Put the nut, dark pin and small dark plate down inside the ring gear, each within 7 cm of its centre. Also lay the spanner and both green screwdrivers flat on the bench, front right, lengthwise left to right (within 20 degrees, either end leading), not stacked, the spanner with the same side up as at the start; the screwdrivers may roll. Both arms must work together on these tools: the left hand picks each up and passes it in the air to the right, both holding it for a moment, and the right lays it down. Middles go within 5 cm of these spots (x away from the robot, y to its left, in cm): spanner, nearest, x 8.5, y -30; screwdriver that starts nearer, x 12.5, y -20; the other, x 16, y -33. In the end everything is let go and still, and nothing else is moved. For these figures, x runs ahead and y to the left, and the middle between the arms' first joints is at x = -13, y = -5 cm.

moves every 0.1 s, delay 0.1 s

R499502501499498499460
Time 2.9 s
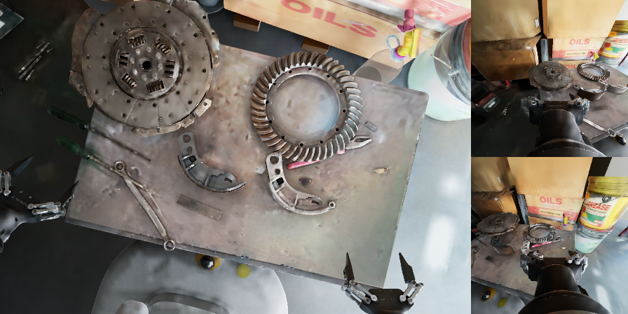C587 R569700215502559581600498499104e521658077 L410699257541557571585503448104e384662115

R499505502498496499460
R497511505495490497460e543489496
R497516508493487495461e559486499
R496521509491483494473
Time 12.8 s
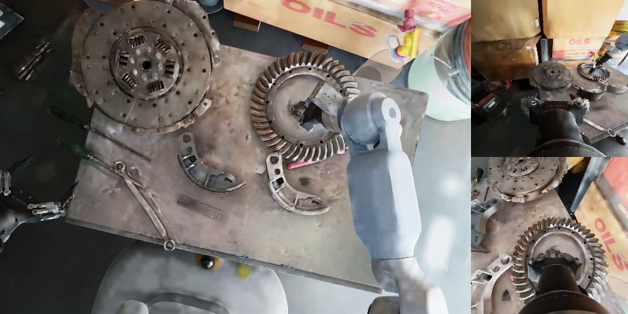C587 R535749295467591526556497582025e570669188 L410699257541557571585503448104e384662115

hold
hold
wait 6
R500494499
R500488499500498500500
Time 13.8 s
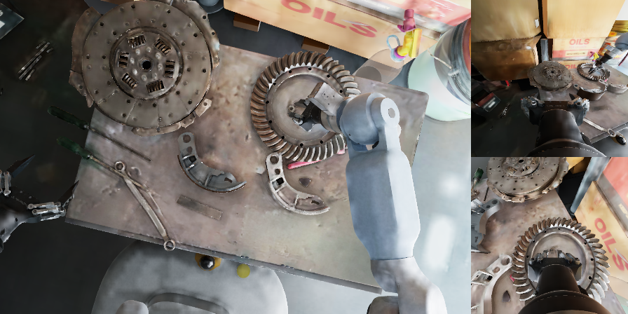C587 R534748296467591526556497583028e570669188 L410699257541557571585503448104e384662115

R501472497500496499500
R503460496500495499500
R504456486500491498507
R505460475500488497507
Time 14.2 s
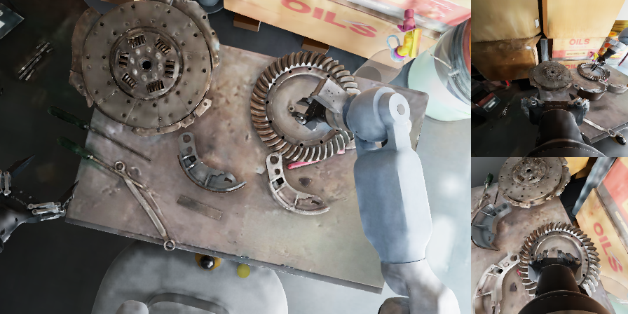C587 R535735293466591522550497587030e575665187 L410699257541557571585503448104e384662115

R507475466500482496505
R506488462500477496500
R509497455499476495500
R510499452499476495500e526476482
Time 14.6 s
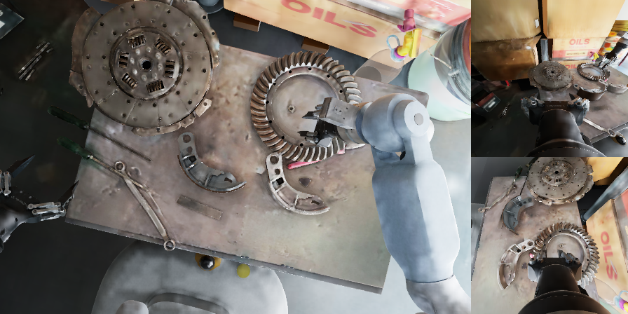C587 R538728278466593512522495597034e584657182 L410699257541557571585503448104e384662115

R509500450499476495500e527473481
R511501451499475495500
R507506456499477496500
R507512462499480496500
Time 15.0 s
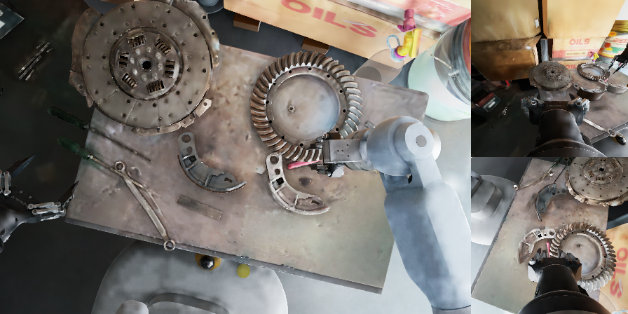C587 R542729260470596501488495599034e592650175 L410699257541557571585503448104e384662115

R504527469499486497500e509488493
R503537477499491498500e506492496
R504531485498495499500
R503520492
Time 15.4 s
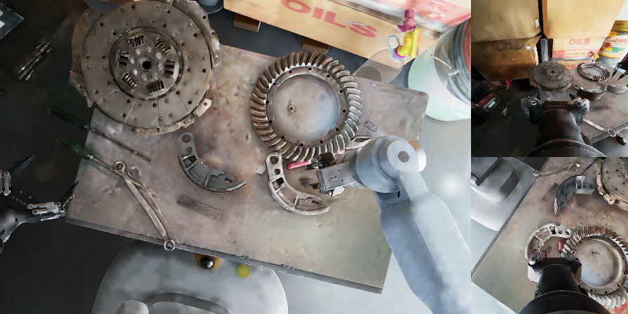C587 R543740251473596495473497596034e594648173 L410699257541557571585503448104e384662115

R501510497
R500504497e501497501
Re502496502
hold
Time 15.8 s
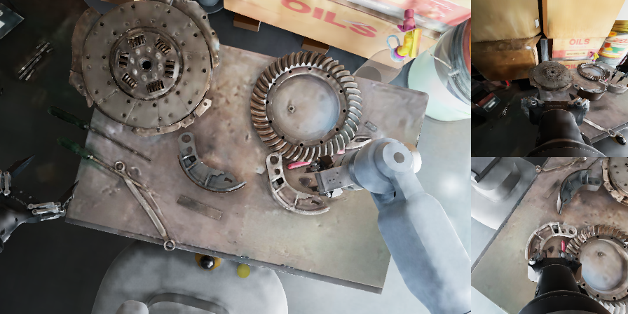C587 R542743250473596495472497596034e594648173 L410699257541557571585503448104e384662115

R502500499
hold
hold
hold
hold
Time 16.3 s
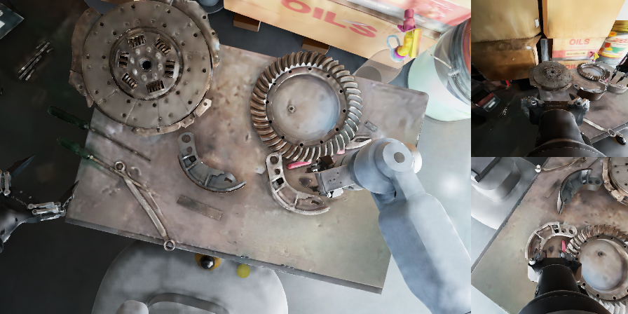C587 R543743250473596495473497596034e594648173 L410699257541557571585503448104e384662115

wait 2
R499505499500499500500
R499511499500498500500
R498515498500497500500
R497515497
R498511498e500497505
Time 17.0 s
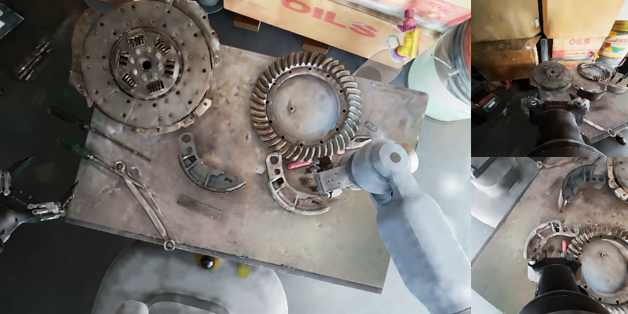C587 R543747250474596495470497595034e594648174 L410699257541557571585503448104e384662115

R498507498e501494506
R500504500
R501504500
R501503500500499499465
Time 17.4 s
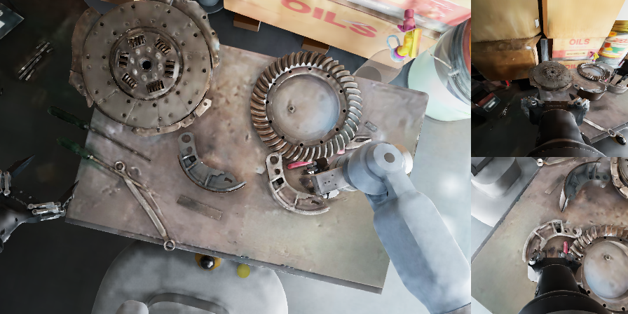C587 R542749249473596495470497595034e594647175 L410699257541557571585503448104e384662115

R500502500500499499465
R498500500500500500475
R498500500500500500480
R498500500500499500480
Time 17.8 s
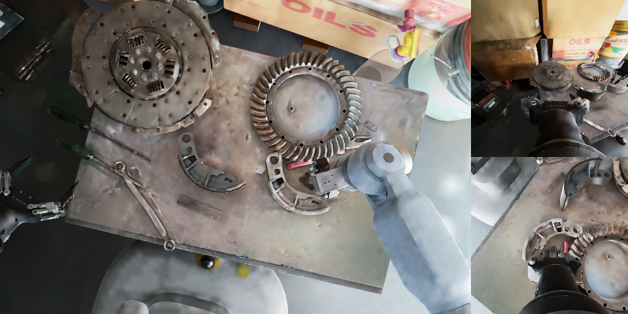C587 R543750249474596495470497595020e594647175 L410699257541557571585503448104e384662115

R499500500500499501480
hold
hold
hold
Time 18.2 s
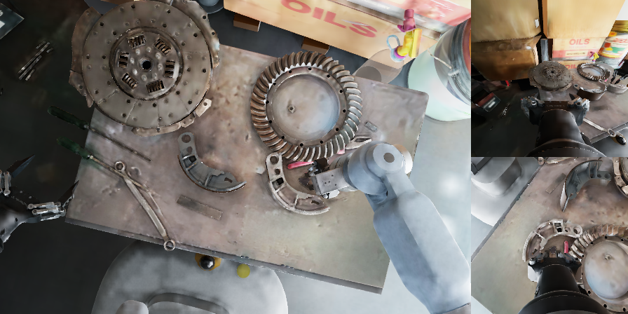C587 R542750249474596494469497595020e594647175 L410699257541557571585503448104e384662115

hold
R499496501
R500491501
R501478501
R502468502
R501464504
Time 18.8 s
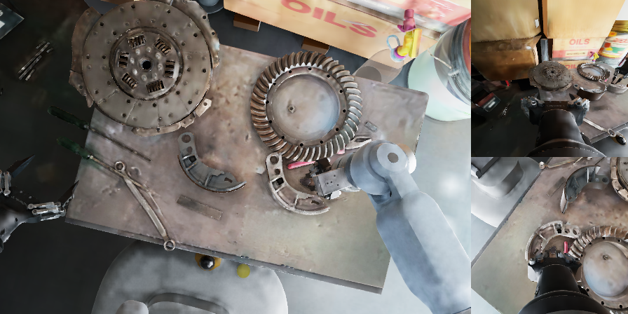C587 R543743249473596494469498595020e595645174 L410699257541557571585503448104e384662115

R501465503
R501474502e508481502
R501482502e506482503
R502493499
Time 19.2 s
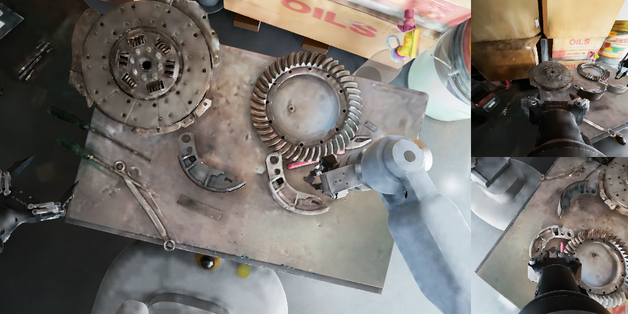C587 R543732250473596494469497595020e598640174 L410699257541557571585503448104e384662115

R501498499
hold
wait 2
R500499506500502499490
R500498513500504499490
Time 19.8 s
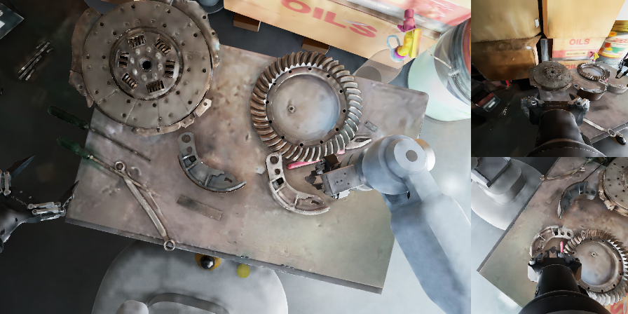C587 R543732250474596495470497595020e597639176 L410699257541557571585503448104e384662115

R499497530500509500490
R500495544500514501490
R501492560500518501490e484500537
R503492567500520501490e480498542
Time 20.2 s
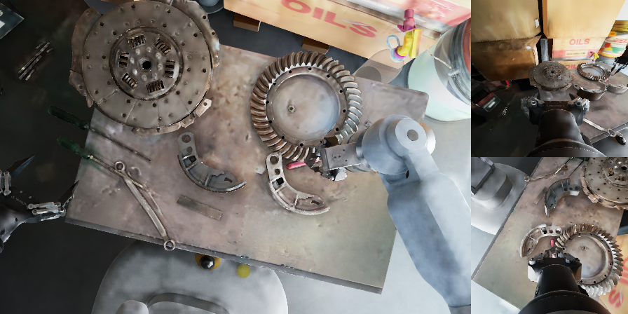C587 R542730266472596499487498599020e593640185 L410699257541557571585503448104e384662115

R505506564501519500490
R505521556500518500490
R503535533499512500490
R503542516500506500490
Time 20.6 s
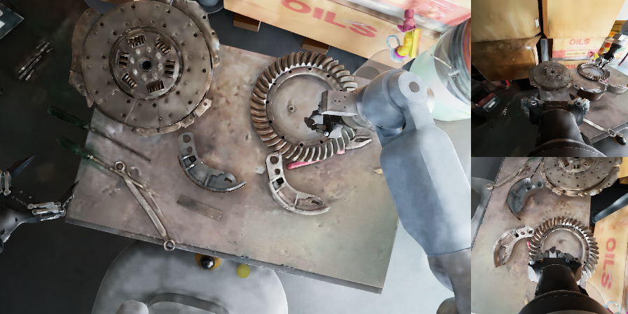C587 R542736288472596506510496599020e585643197 L410699257541557571585503448104e384662115

R504537502
R501527499
R500516501
R500514499
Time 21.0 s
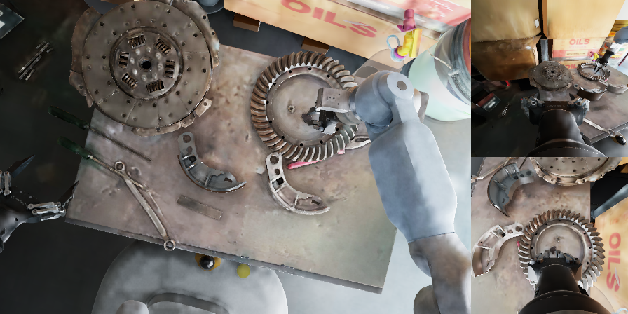C587 R543747289472596507512497599020e580647200 L410699257541557571585503448104e384662115

R500509499499501500514
R500505499499501500514
R499501500500500500512
hold
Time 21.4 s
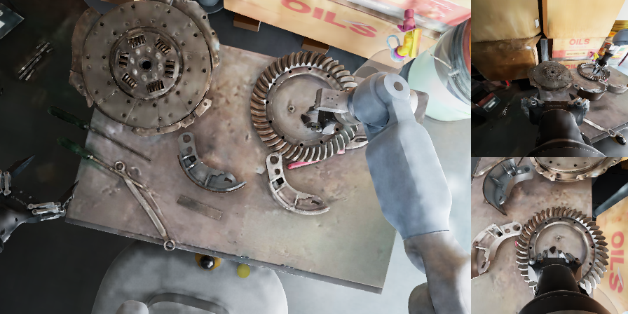C587 R544749289472596506512497599032e579648200 L410699257541557571585503448104e384662115

hold
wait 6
R501494499
R501487499
R504469500500502501500
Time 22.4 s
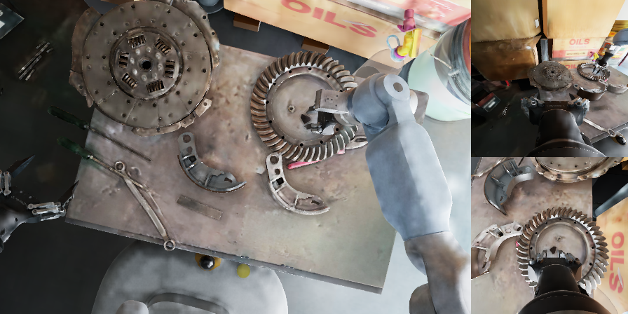C587 R544748288473596506512497599033e581647199 L410699257541557571585503448104e384662115

R505453502500503501500
R524450502502508501491
R538456499502512502491
R558476493501516502493
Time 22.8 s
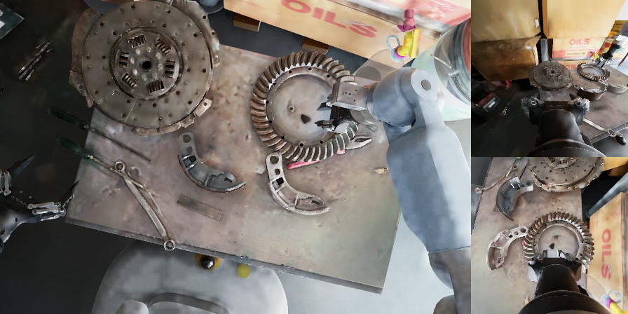C587 R553731287472595509523497597026e587642194 L410699257541557571585503448104e384662115

R562490494501517503500
R565504492501519503500
R566509492501520503500
R548524494501513502500
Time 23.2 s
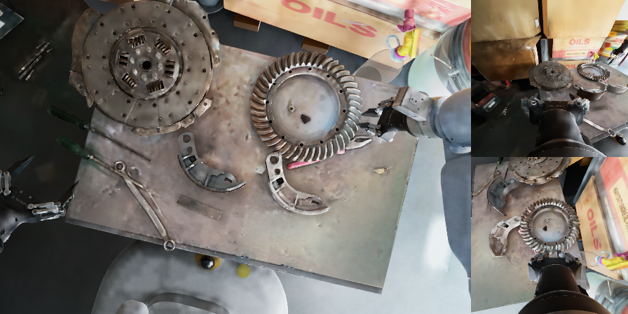C587 R578730284471594518547497588024e593640185 L410699257541557571585503448104e384662115

R531537497500507501500
R512534497499503501500
R506523499
R503510500
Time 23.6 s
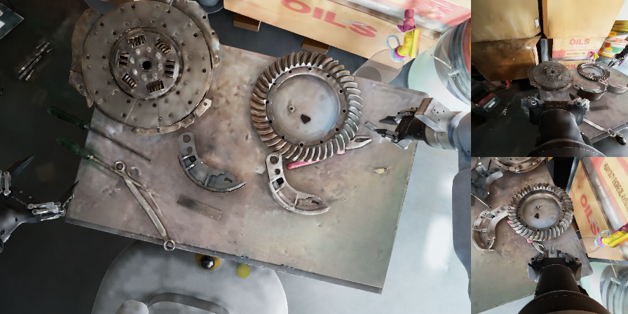C587 R587741284472594521552497585024e592643184 L410699257541557571585503448104e384662115

R499504500
hold
hold
R498506501500502500500
R497511502
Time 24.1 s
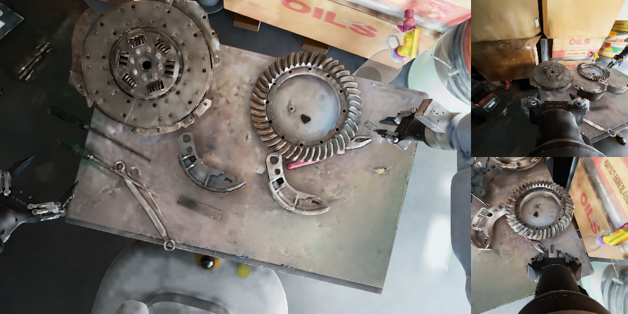C587 R587743284472594521553497585024e591644185 L410699257541557571585503448104e384662115

R495515502500502501500
R496514503500502501500
R498512501
R499508502
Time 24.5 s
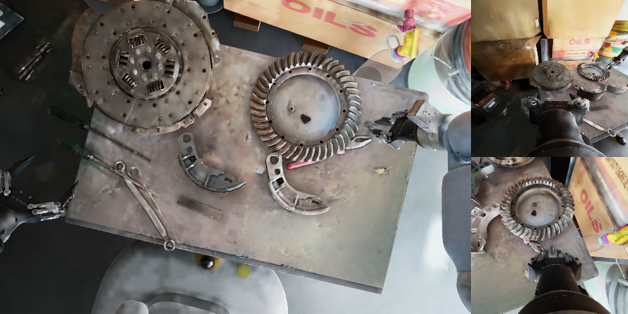C587 R586748284472594521555497583024e590646186 L410699257541557571585503448104e384662115

R499504501500501500475
R499501501500500500475
R499500501500500500485
R500500500500500500491
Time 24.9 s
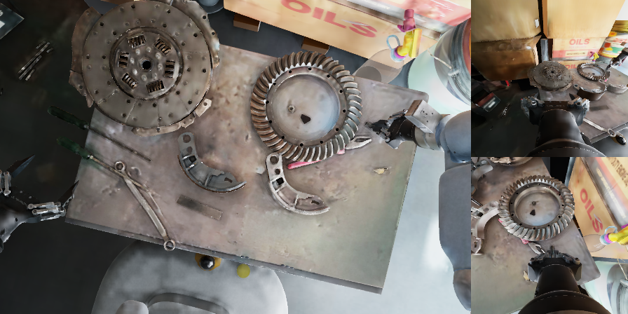C587 R586749285473594522556497583009e589647186 L410699257541557571585503448104e384662115

R499500500500500500491
R499500500500500500491
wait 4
R500495500
R501491500
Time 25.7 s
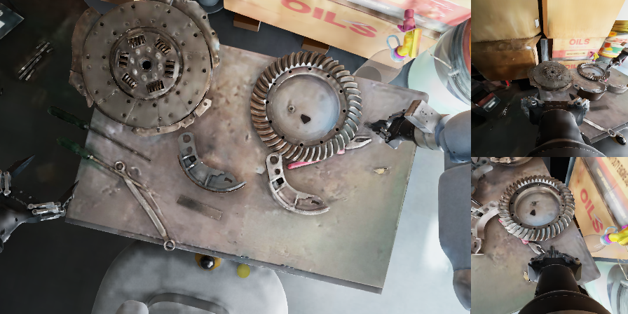C587 R585749284473594522556497583009e590646185 L410699257541557571585503448104e384662115

R502479500
R502468500
R502462502
R500463502
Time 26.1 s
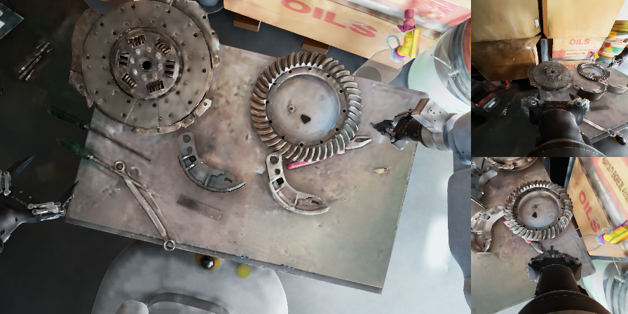C587 R587739283473594521556498583009e593643183 L410699257541557571585503448104e384662115

R500472502
R500481502
R499491501
R500495501
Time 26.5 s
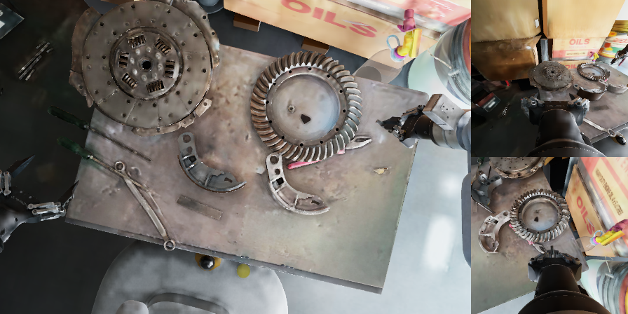C587 R587732284473594521555497583009e595640181 L410699257541557571585503448104e384662115

R500497501
R500497501
R500497501
R500497501
R501498501
R501498501
R501498501
R501498501
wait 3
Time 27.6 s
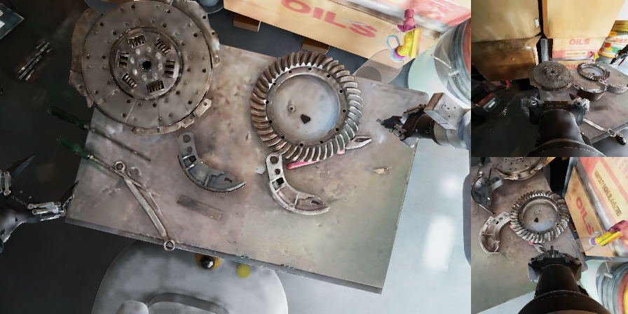C587 R587731284473594522556497583009e595640182 L410699257541557571585503448104e384662115

hold
R493499502500499500491 L499502501500502501460
R487499505500498500491 L498504502500505501460
R469497511499494499491 L495509504499511502460e459488517
R455497516499492498491 L492513507499515504475e447484525
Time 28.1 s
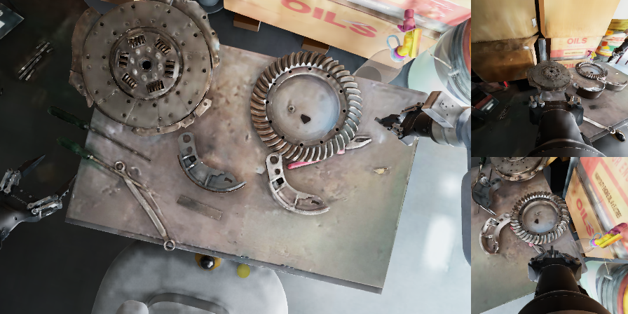C587 R583731286473594520553497585009e593640185 L410700258547557568581504441063e376660120

R440495522499489498491 L488521507498520506487
R437495523498488497491 L487523508497522506495
R437506524499488497491 L485523511498523506500
R442518522499489497491 L486523511498523506500
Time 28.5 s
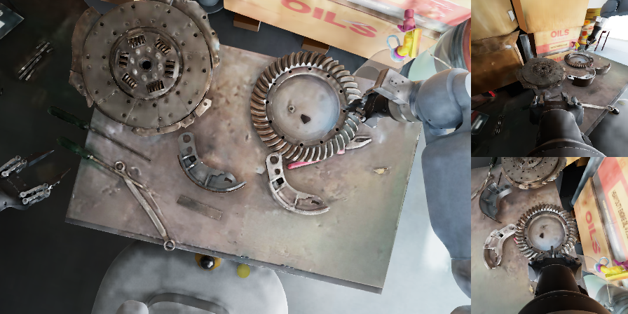C587 R558729296473595515539496592009e586642195 L406707261560563549558508419051e356654135

R466536511498493498491 L485524510497523506500
R485544505499497499491 L485523511498523506500
R502540498 L484523511498523507500
R500530496 L485524511498523507500
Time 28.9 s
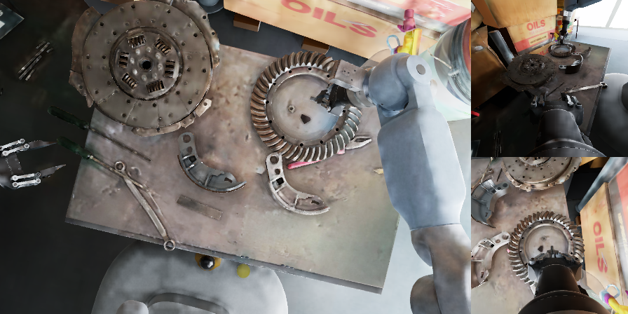C587 R549743299474596512533497594009e578646204 L401716264568569525526510404051e343648158

R499518500 L486523512498523506500
R499515499 L485523511497523506500
R499510498500499499514 L486521510498523506500e492475566
R499506498500499499514 L487518511498523507500e501487560
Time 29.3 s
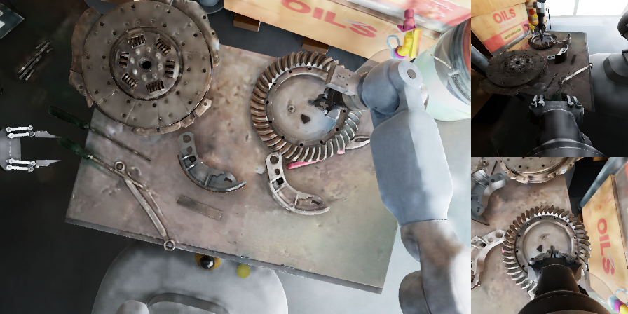C587 R549748299474596512534497594009e575648205 L397724268566575500491508401051e338643182

R498503499500500500512 L487516508498524507500
R498503499 L493512510499523506500
R498503499 L496521512499518504500e521522539
R498502499 L497531513500515503500e519511539
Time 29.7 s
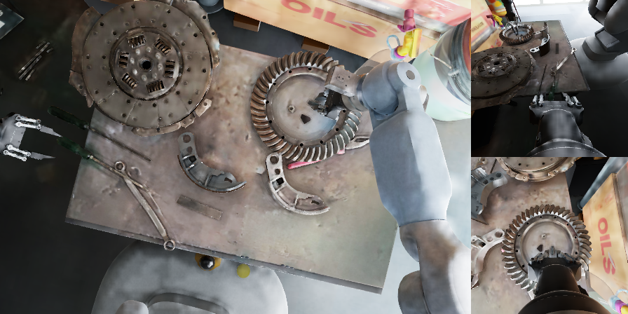C587 R549748299474596512534497594021e575648205 L393731270556580478459504409051e342646200

R498502499 L496528506499510503500
R498502499 L499517503499507502500
R498502499 L499507502500503501500
R498502499 L500503501
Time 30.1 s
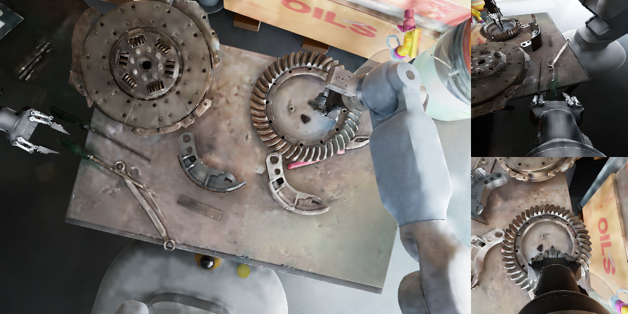C587 R549748299474596512533497594021e575648205 L392740272551581471449502414051e347648209

R499502499
hold
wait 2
R500493500 L502505497
R500486500 L505511494500501500500
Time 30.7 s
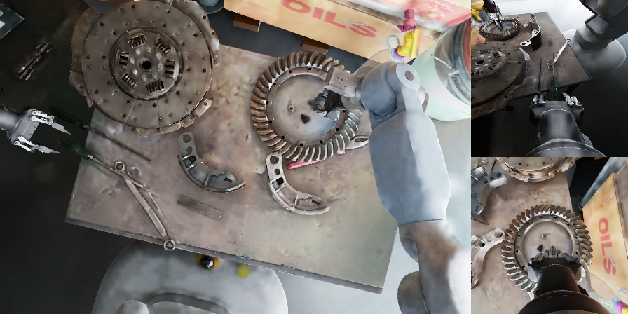C587 R548748299474596512534497594021e576648204 L392740272551582472449502414051e347649209

R500467498500499501500 L510518490
R499452495 L514521488499502499500e500497504
R496446489503497507500 L512518489e499493506
R490448482505495513500 L505512493
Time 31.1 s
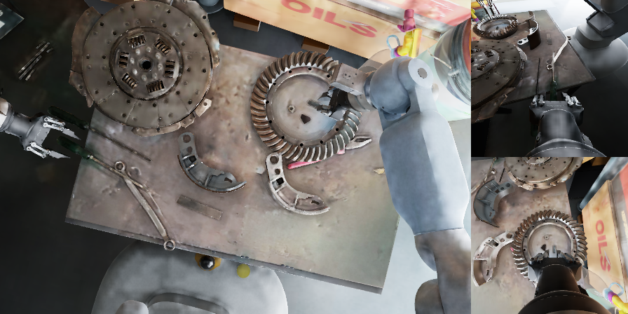C587 R547733296469594512532498595021e582644200 L396748268550581470447501415051e348649209

R496465482504497511500 L502505499500500500460
R495479487503498507500 L501502500500500500460
R495491493501498503500 L501500500500500500460e498493504
R499497497 L501500500500500500478e498493504
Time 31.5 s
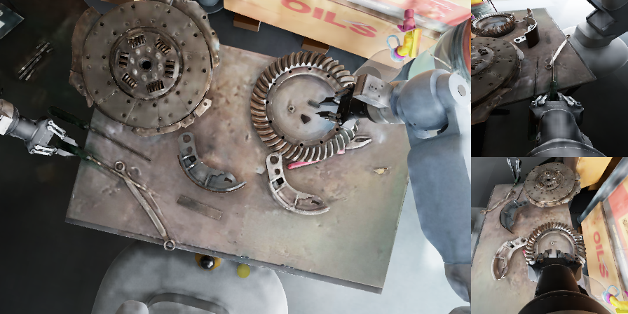C587 R546723290459590515530498595021e589642192 L397749268550581470448501415023e347648210

L500500499500501500479
L501500500500501500479
hold
hold
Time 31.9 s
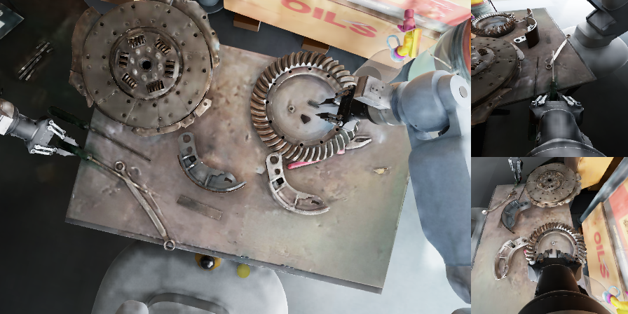C587 R546723290459590515529498596021e589642191 L397749268550581470447501415022e347646211

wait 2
L501493499
L501485499
L504470499
L507459499
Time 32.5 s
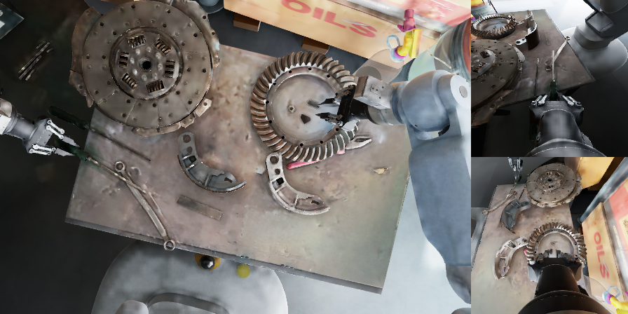C587 R546723290459590515529498596021e589642191 L397743267550581470448500415022e345643211

L508464499e488473498
L508475499e491478500
L504489498
L503496500
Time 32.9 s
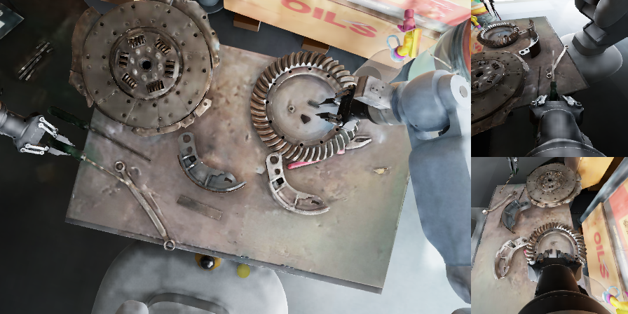C587 R546723290459590515529498596021e589642191 L399733267550581470447501415022e342636210

hold
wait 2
R496498496501500500508 L504498498501499499490
R492497491502500500508 L507497497
R483495478503500501506 L513495490502498499490
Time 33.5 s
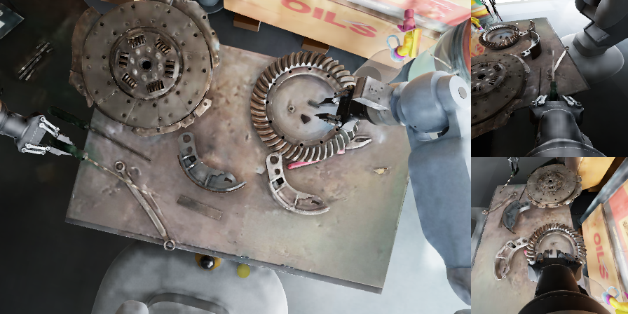C587 R544721289459590516529496596027e591642188 L401732266551581471448502415022e340634208

R474494467503499502500 L520492487504496499490e489479488
R464491456505498502500 L528489479505495498490
R458488450506498502500 L536488474505495498490
R454488446506497502500 L542488469505495497490
